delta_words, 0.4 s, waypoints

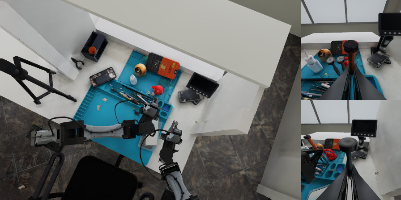R 124 959 73, 28 19 94, 96 1 -29, 10. L 31 976 192, 41 19 89, 91 0 -42, 9. Camera 1098, 0 98 20, 100 0 0

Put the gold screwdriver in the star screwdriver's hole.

R right 0 tipaway 0 close 10 L right 10 down 23 away 10 tipnear 1 ccw 1 close 9
